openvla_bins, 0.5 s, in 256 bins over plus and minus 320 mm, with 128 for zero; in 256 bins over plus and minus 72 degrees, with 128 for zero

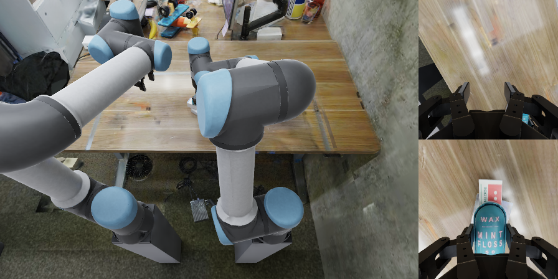R -30 -172 1073, 2 52 86, -41 79 -46, 43. L -243 -223 942, 2 52 85, 42 -78 47, 52. Camera 918, -2 -52 -86

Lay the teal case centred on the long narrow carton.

128 121 116 128 128 128 186 128 128 128 128 128 128 156
